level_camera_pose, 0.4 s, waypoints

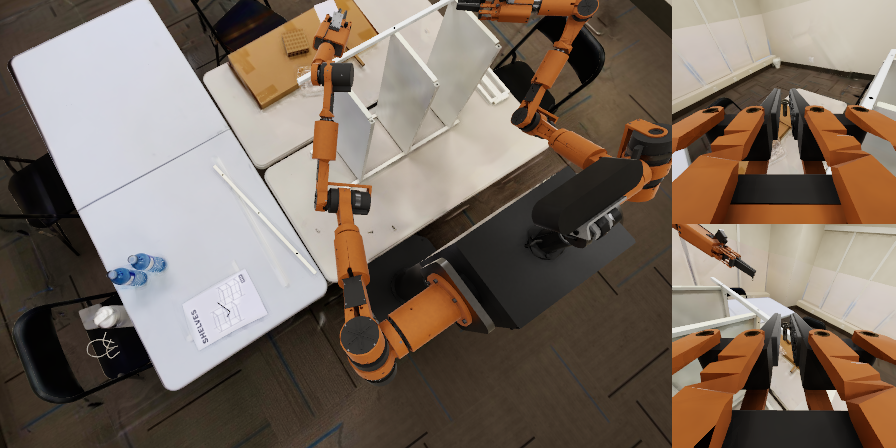R 378 805 890, -93 23 30, 25 -22 94, 10. L 15 808 852, 20 35 92, 96 14 -26, 10. Camera 1400, 0 97 25, 100 0 0
R595701473407523530525478594010 L504702463520535592596514474010

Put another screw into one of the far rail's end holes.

R598707497415522548548496588004 L531706468527526593596503471005
